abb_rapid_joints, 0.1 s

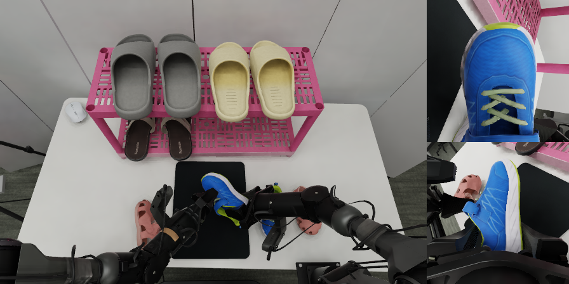R joints 23 81 -24 84 38 91, 186 -75 138, 15 73 -66, 70 -55 -45, 59. L joints -82 87 -25 -64 -42 -51, 183 11 168, 70 -54 -47, 30 -38 88, 98. Camera 2 -3 866, 46 -1 -89, 0 -100 1
T_ROB_R: MoveAbsJ [23.2,81.2,-24.1,84.2,38.1,91.1], vmax, fine, tool0;
T_ROB_R: g_MoveTo 58.5;
T_ROB_L: MoveAbsJ [-81.9,86.9,-24.6,-63.7,-42.4,-51.3], vmax, fine, tool0;
T_ROB_L: g_MoveTo 98.2;

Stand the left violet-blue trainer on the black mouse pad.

T_ROB_R: MoveAbsJ [22.8,80.3,-24.1,84.4,39.5,91.2], vmax, fine, tool0;
T_ROB_R: g_MoveTo 18.4;
T_ROB_L: MoveAbsJ [-81.6,87.7,-25.3,-63.1,-43.4,-51.5], vmax, fine, tool0;
T_ROB_L: g_MoveTo 99.7;
